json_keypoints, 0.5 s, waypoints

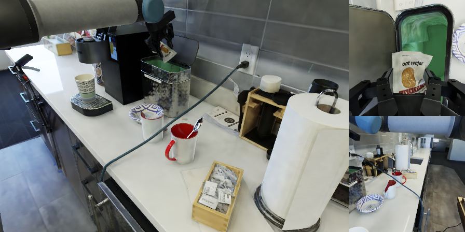R 842 169 273, 42 0 -91, -91 0 -42, 49. Camera 227 -578 528, 57 63 -52, 75 -66 2
{"arm": {"points": [792.5, 168.8, 381.8, 873.9, 168.6, 287.1, 810.8, 168.5, 258.3]}}

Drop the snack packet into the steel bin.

{"arm": {"points": [803.4, 172.8, 349.2, 895.4, 175.5, 259.4, 811.4, 173.3, 220.9]}}
